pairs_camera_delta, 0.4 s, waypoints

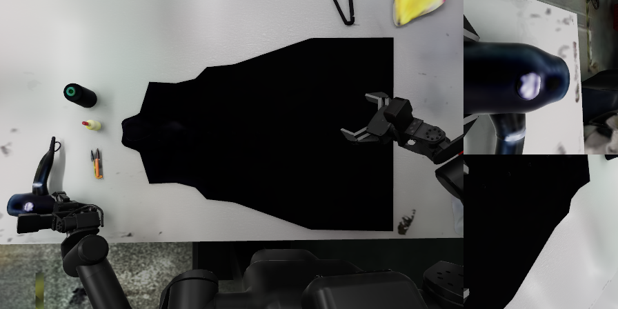R 328 -116 733, -57 -43 69, 57 -82 -5, 106. L -581 175 869, -76 -8 65, 11 -99 0, 73. Camera 968, 9 0 -100

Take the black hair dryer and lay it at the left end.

R: position x=+0 y=+0 z=+0 rotation rx=-0.1 ry=-0.1 rz=+0.0 grip=+1 | L: position x=-1 y=+1 z=+4 rotation rx=-0.5 ry=-0.2 rz=+0.1 grip=-41
